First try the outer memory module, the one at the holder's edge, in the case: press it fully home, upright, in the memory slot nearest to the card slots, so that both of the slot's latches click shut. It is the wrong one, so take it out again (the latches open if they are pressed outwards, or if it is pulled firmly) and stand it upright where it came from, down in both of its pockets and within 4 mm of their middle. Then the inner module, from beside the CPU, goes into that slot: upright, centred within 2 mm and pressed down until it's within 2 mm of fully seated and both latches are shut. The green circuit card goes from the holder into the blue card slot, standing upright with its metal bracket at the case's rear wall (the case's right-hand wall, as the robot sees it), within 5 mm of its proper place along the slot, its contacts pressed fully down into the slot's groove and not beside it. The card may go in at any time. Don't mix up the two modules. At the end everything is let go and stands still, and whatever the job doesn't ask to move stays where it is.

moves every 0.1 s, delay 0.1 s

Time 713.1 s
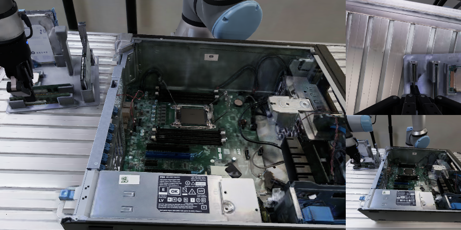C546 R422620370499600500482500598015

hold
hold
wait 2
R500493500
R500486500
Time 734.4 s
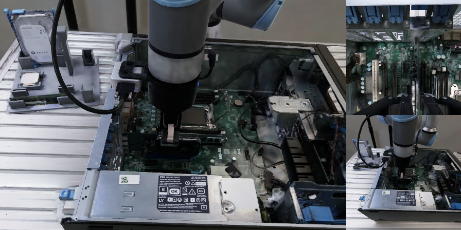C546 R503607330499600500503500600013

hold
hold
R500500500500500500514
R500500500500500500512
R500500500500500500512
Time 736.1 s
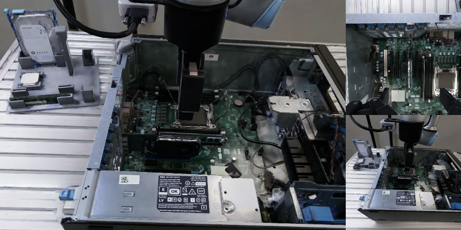C546 R509579330501600501503499600088

R501495499
hold
hold
hold
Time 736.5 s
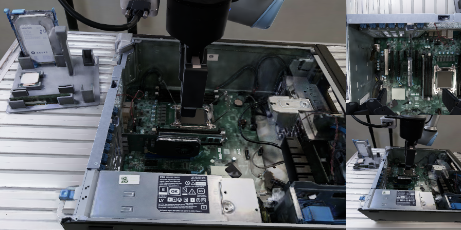C546 R509578330500600500503500600088

hold
hold
hold
hold
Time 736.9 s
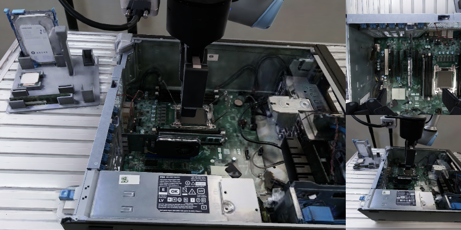C546 R509577330500600500503500600088

hold
hold
hold
hold
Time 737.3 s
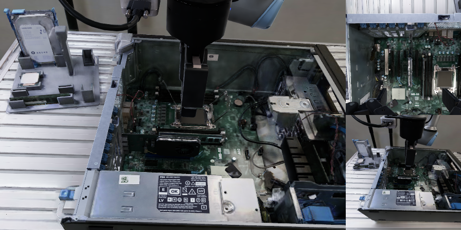C546 R510577330500600500503500600088

hold
hold
hold
hold
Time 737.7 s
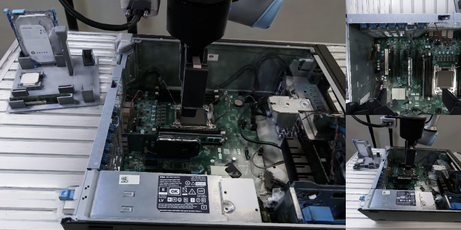C546 R510577330500600500503500600088

done
